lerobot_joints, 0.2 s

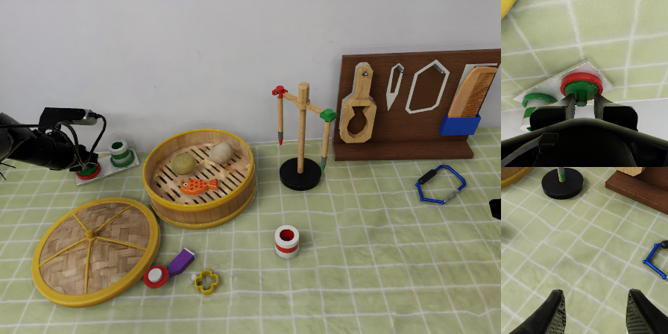R joints -30 69 -34 69 51 -100, 297 -277 185, 68 45 -58, 54 -84 -1, 34. L joints 19 138 -107 -32 34 48, 582 412 32, 59 -11 -80, 17 99 0, 22. Camera 18 20 539, 71 4 -70, -1 -100 -7
{"right_j1.pos": -29.7, "right_j2.pos": 68.9, "right_j3.pos": -34.1, "right_j4.pos": 69.3, "right_j5.pos": 51.2, "right_j6.pos": -100.2, "right_grip.pos": 34, "left_j1.pos": 19.2, "left_j2.pos": 138.3, "left_j3.pos": -107.2, "left_j4.pos": -32.3, "left_j5.pos": 34.2, "left_j6.pos": 48.2, "left_grip.pos": 23}

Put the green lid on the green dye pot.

{"right_j1.pos": -29.7, "right_j2.pos": 68.9, "right_j3.pos": -34.1, "right_j4.pos": 69.3, "right_j5.pos": 51.2, "right_j6.pos": -100.2, "right_grip.pos": 34, "left_j1.pos": 19.2, "left_j2.pos": 138.2, "left_j3.pos": -106.7, "left_j4.pos": -32.5, "left_j5.pos": 33.9, "left_j6.pos": 48.5, "left_grip.pos": 13}
